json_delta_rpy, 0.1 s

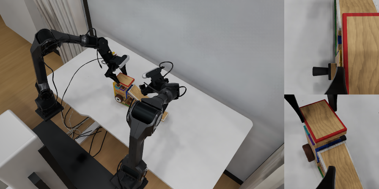R 359 -71 268, 22 78 -58, 96 -28 0, 77. L 337 99 206, 10 -50 -86, -98 -17 -1, 63. Camera -242 -561 1182, 46 40 -79, 66 -75 0

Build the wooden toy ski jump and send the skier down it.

{"left": {"position": {"x": 0.3, "y": 0.0, "z": 0.2}, "grip": 0.22}}
